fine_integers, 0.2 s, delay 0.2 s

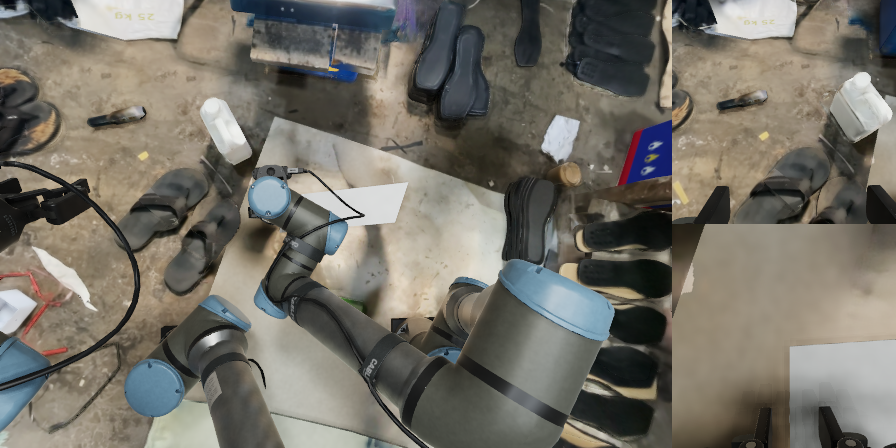R 363 71 29, 0 0 -100, 7 -100 0, 34. L 375 368 423, 48 0 -87, 0 -100 0, 88. Camera 293 10 949, 4 -10 -99, -1 -100 10
36270,7140,2939,31371,1088,-54,3366,37541,36777,42301,30395,-64,7853,8760

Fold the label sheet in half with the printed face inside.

36216,7054,2559,31356,1097,-68,3354,37542,36776,42304,30394,-64,7854,8760
